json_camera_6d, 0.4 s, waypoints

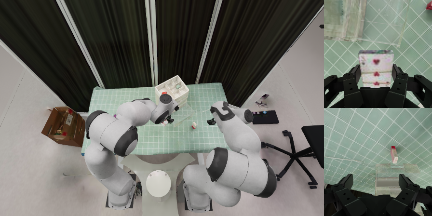R 354 72 1197, -28 10 95, -83 47 -29, 85. L 31 79 1272, 3 40 92, 68 66 -31, 55. Camera 1265, 0 -51 -86
{"right": {"position": [0.354, 0.072, 1.197], "rotation": [0.480, 0.876, 0.053, -0.831, 0.473, -0.292], "gripper": 0.085}, "left": {"position": [0.031, 0.079, 1.272], "rotation": [0.732, -0.632, 0.253, 0.680, 0.663, -0.313], "gripper": 0.055}}

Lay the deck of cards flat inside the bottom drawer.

{"right": {"position": [0.354, 0.072, 1.197], "rotation": [0.479, 0.876, 0.053, -0.832, 0.472, -0.292], "gripper": 0.085}, "left": {"position": [0.071, 0.076, 1.269], "rotation": [0.956, -0.262, 0.129, 0.291, 0.891, -0.349], "gripper": 0.015}}
